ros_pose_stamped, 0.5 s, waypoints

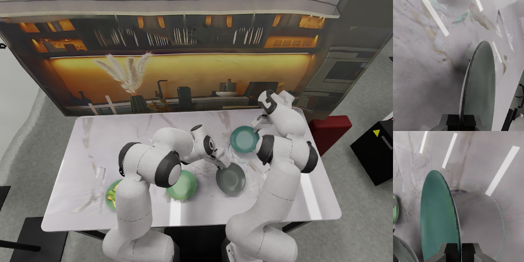R 610 -375 111, -30 54 -79, 39 -69 -62, 4. L 398 -135 86, -44 -43 -79, -55 -56 62, 3. Camera -94 -4 1219, 55 -1 -84, -5 -100 -2
right_pose: {position: {x: 0.6100, y: -0.3753, z: 0.1110}, orientation: {x: -0.915, y: -0.239, z: 0.081, w: 0.316}}
right_gripper: {position: 0.0038}
left_pose: {position: {x: 0.3983, y: -0.1353, z: 0.0856}, orientation: {x: 0.873, y: -0.361, z: -0.129, w: 0.300}}
left_gripper: {position: 0.0035}

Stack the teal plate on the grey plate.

right_pose: {position: {x: 0.6100, y: -0.3753, z: 0.1091}, orientation: {x: -0.915, y: -0.239, z: 0.082, w: 0.315}}
right_gripper: {position: 0.0000}
left_pose: {position: {x: 0.4128, y: -0.1336, z: 0.0268}, orientation: {x: 0.895, y: -0.373, z: -0.094, w: 0.226}}
left_gripper: {position: 0.0000}
